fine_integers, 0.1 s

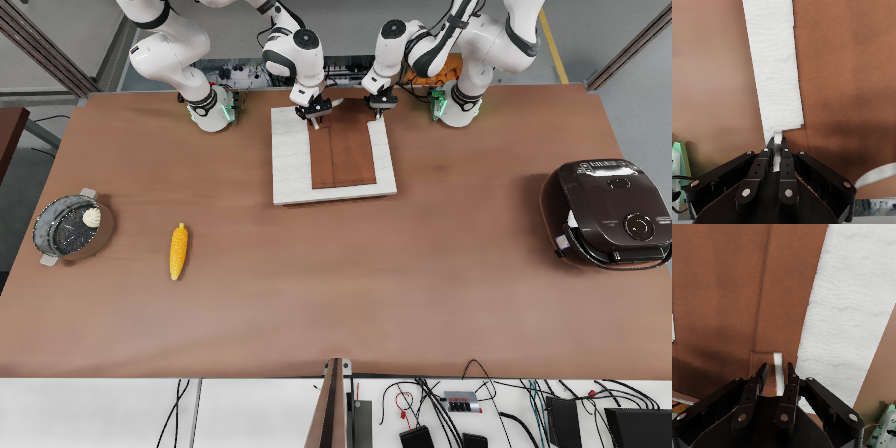R 101 -72 128, -5 0 -100, 29 -96 -1, 36. L 55 179 104, 0 0 -100, -3 -100 0, 12. Camera 853 20 1052, -33 -1 -94, 0 100 -1
10113,-7168,12769,-31031,-4619,857,3570,5455,17855,10387,31389,-435,-32,1183

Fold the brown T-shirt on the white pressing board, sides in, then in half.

10082,-7370,13206,-31036,-4698,858,3590,5492,17892,10817,31409,-503,-83,0
